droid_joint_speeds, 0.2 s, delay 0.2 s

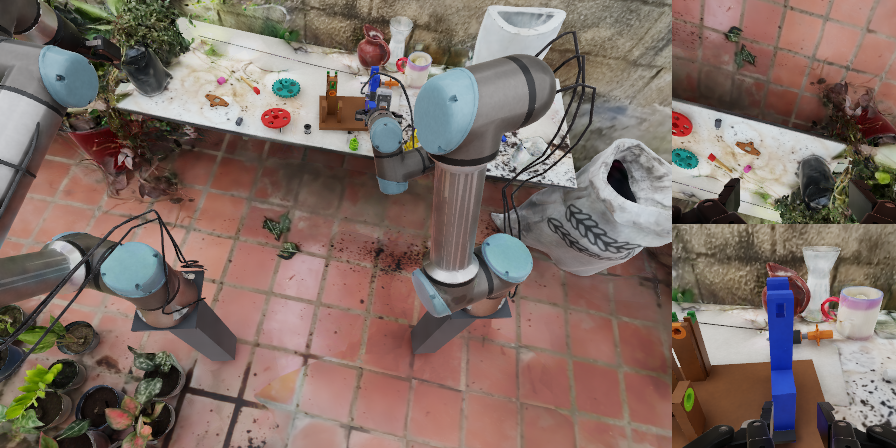R joints 109 -68 134 -210 -110 -163, 534 -176 101, 83 -6 -56, -10 -99 -4, 39. L joints 72 -127 111 -104 -82 -16, 377 473 397, 51 -1 -86, -2 100 -2, 88. Camera -341 3 944, 49 -4 -87, -4 -100 2

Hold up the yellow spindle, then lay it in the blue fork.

[-0.83, -0.62, -0.02, 1.60, 0.86, -0.10, 0.24, 0.00, 0.00, 0.00, 0.00, 0.00, 0.00, 0.00]
